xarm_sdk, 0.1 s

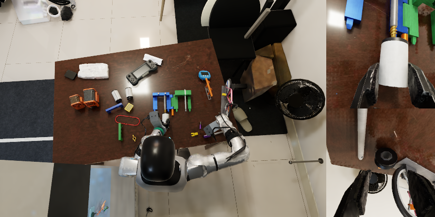R 251 -343 58, 16 -33 -93, 90 44 0, 50. L 265 -9 44, 71 -29 -64, 0 -91 41, 40. Camera 1 -12 1078, 31 2 -95, 1 -100 -1
right.set_servo_cartesian([250.6, -342.8, 58.3, -179.9, 21.4, 116.1])
right.set_gripper_position(545)
left.set_servo_cartesian([264.8, -8.7, 44.4, 147.2, -40.7, 22.7])
left.set_gripper_position(430)

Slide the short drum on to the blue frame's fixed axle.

right.set_servo_cartesian([250.7, -342.6, 58.3, -179.9, 21.3, 116.2])
right.set_gripper_position(538)
left.set_servo_cartesian([263.0, -8.8, 45.2, 147.2, -40.6, 23.8])
left.set_gripper_position(0)
